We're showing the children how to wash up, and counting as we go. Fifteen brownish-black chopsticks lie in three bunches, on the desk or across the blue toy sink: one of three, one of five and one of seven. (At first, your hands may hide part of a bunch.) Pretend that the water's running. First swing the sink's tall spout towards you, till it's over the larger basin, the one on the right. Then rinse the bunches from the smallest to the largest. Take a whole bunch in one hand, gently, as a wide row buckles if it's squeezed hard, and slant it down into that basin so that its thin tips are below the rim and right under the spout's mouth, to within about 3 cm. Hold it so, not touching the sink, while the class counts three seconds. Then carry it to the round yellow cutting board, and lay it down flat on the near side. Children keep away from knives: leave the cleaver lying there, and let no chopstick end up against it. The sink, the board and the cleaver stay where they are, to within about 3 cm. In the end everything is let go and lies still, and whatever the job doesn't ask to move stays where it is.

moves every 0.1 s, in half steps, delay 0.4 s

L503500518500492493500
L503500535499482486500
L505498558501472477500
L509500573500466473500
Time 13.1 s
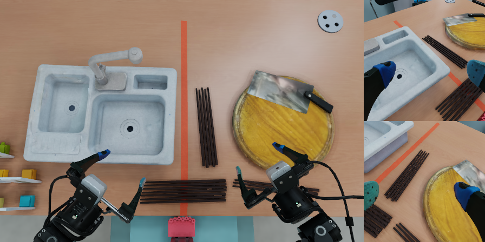C577 R541670272458544579585489552093e566632179 L469663266556532576580500441092e433631177

L512498581500462470500
L513498582501462467500
L511498583500462466500
L510500582500460466500
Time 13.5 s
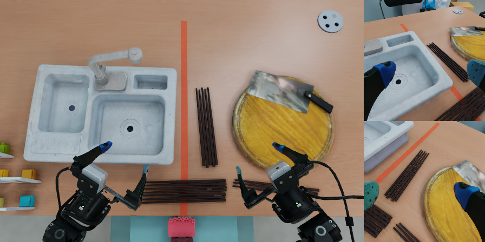C577 R541670272458544579585489552093e566632179 L471663274549526583587489452092e438638180

L512500581501460467500
L513502579501462467500e548528569
L513500582500462466500e541522577
L516502583499464468500
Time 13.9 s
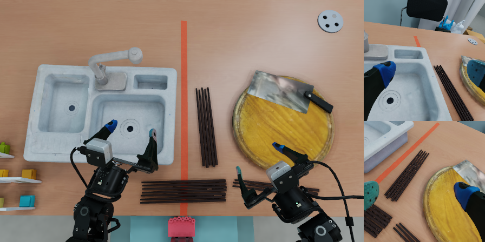C577 R541670272458544579585489552093e566632179 L473663290530517594592468477092e450649189

L518500583499462468500
L516502583498462467500
L509502580498462467500e510494602
L505502575499464471500
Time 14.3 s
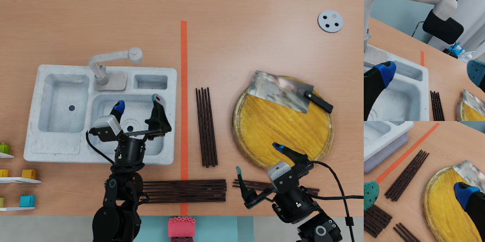C577 R541670272458544579585489552093e566632179 L475663306506512599584446502092e462654203

L496500562500468476500
L486502549500470476500
L485502531500478483500
L486500518500486490500
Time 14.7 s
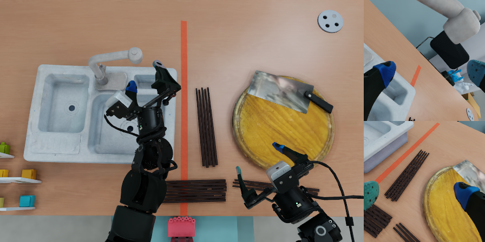C577 R541670272458544579585489552093e566632179 L477663322481515597564426523092e470654221

L491500509499494496500
hold
hold
hold
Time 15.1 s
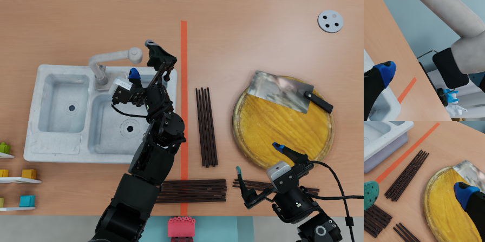C577 R541670272458544579585489552093e566632179 L475663331466519592546418534092e470650234

hold
R511512495496492495500 L492496493
R522524489493486490500 L484490485
R540540481489478481500 L483490470500504503500
